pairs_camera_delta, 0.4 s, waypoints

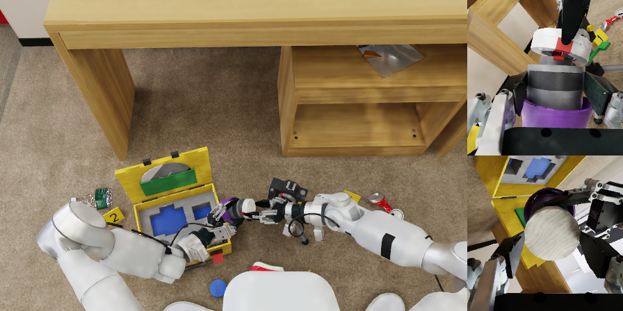R 54 168 1324, -87 1 49, -45 42 -79, 62. L 23 170 1343, 69 -47 54, 38 88 28, 60. Camera 1581, -1 -47 -88

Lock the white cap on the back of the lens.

R: position x=-3 y=-3 z=+1 rotation rx=-1.4 ry=+1.5 rz=-2.8 grip=-23 | L: position x=+0 y=+0 z=+1 grip=-23
